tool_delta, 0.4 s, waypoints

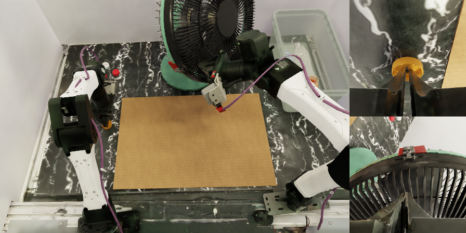R 48 640 539, -85 45 27, -41 -89 20, 0. L -314 924 516, 0 100 -1, 99 0 -10, 3. Camera 942, -4 86 50, 100 5 0

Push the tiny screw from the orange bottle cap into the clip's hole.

R500500500500500500500 L509499465503512500497
